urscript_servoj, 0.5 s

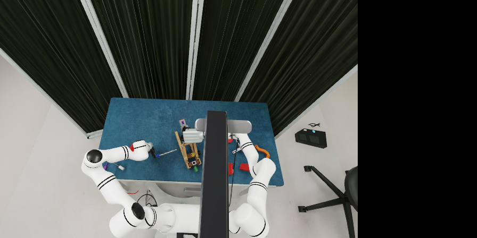R joints 59 -99 74 -43 -39 -69 -144, 463 15 205, 54 23 -81, -38 92 1, 43, tips -9 71 133, -8 135 140, -15 90 84, -33 89 79, -52 94 76. L joints -55 -65 -36 -103 -68 55 89, 338 202 119, -47 -47 -75, 72 29 -63, 19, tips -7 71 134, -5 115 140, 5 84 86, 23 85 82, 42 91 79. Camera -11 51 1268, 48 1 -88, 4 -100 1
servoj([1.0222, -1.7362, 1.2992, -0.7513, -0.6786, -1.2016, -2.5182]) # right
rq_move(149) # right
set_thumb([-0.009, 0.071, 0.133]) # right
set_index([-0.008, 0.135, 0.140]) # right
set_middle([-0.015, 0.090, 0.084]) # right
set_ring([-0.033, 0.089, 0.079]) # right
set_little([-0.052, 0.094, 0.076]) # right
servoj([-0.9611, -1.1357, -0.6253, -1.8010, -1.1915, 0.9648, 1.5507]) # left
rq_move(209) # left
set_thumb([-0.007, 0.071, 0.134]) # left
set_index([-0.005, 0.115, 0.140]) # left
set_middle([0.005, 0.084, 0.086]) # left
set_ring([0.023, 0.085, 0.082]) # left
set_little([0.042, 0.091, 0.079]) # left

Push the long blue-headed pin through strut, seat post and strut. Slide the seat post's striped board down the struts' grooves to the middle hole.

servoj([0.9767, -1.7530, 1.2865, -0.7964, -0.6894, -1.1824, -2.5345]) # right
rq_move(255) # right
set_index([-0.008, 0.134, 0.140]) # right
rq_move(255) # left
set_index([-0.005, 0.115, 0.141]) # left
set_middle([0.006, 0.084, 0.087]) # left
